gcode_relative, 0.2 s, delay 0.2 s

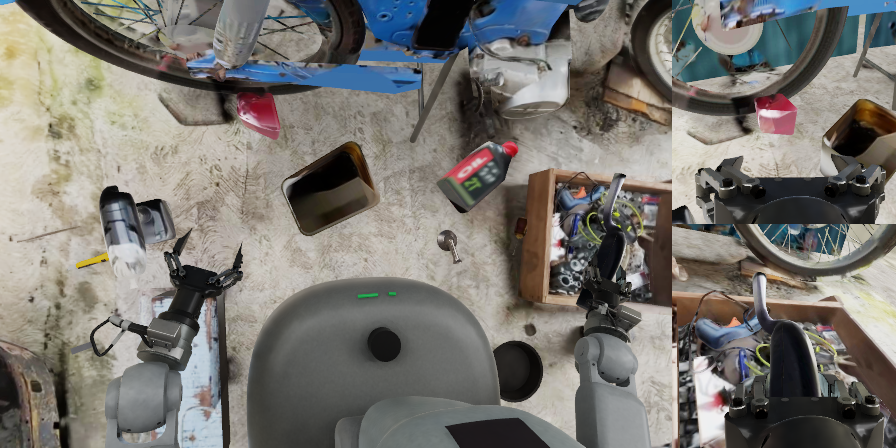R 251 -605 150, 64 -55 -54, -43 -84 34, 54. L 310 331 255, 79 -23 -56, -28 -96 0, 97. Camera 298 201 1021, 5 -13 -99, 0 -99 13

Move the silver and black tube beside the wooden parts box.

T1 G91 G1 X0.5 Y0.5 Z-5.1 A0.0 B0.0 C0.0 S13.8
